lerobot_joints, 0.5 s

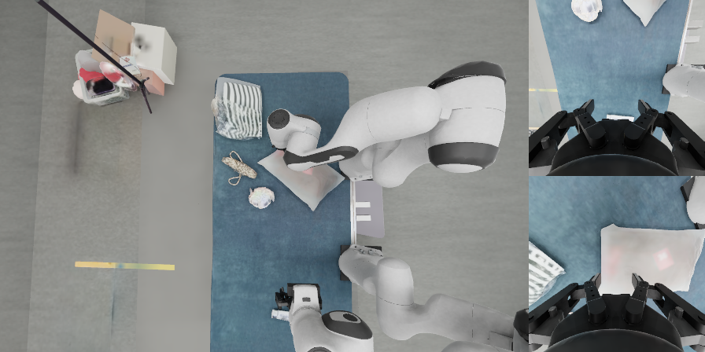R joints -8 -6 1 -154 7 139 70, 368 -291 114, -13 10 -99, -76 63 16, 60. L joints 1 -41 -1 -153 1 112 44, 332 251 312, 1 2 -100, -100 -1 -1, 85. Camera 449 -99 1078, 0 -7 -100, -100 -3 0
{"right_j1.pos": -8.5, "right_j2.pos": -6.4, "right_j3.pos": 0.6, "right_j4.pos": -154.3, "right_j5.pos": 7.4, "right_j6.pos": 139.4, "right_j7.pos": 70.4, "right_grip.pos": 70, "left_j1.pos": 0.5, "left_j2.pos": -41.0, "left_j3.pos": -0.9, "left_j4.pos": -152.6, "left_j5.pos": 0.9, "left_j6.pos": 112.0, "left_j7.pos": 43.9, "left_grip.pos": 100}

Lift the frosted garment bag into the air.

{"right_j1.pos": -8.5, "right_j2.pos": -4.6, "right_j3.pos": 0.5, "right_j4.pos": -153.7, "right_j5.pos": 8.1, "right_j6.pos": 140.3, "right_j7.pos": 70.4, "right_grip.pos": 71, "left_j1.pos": 0.5, "left_j2.pos": -41.0, "left_j3.pos": -0.9, "left_j4.pos": -152.6, "left_j5.pos": 0.9, "left_j6.pos": 112.0, "left_j7.pos": 43.9, "left_grip.pos": 100}
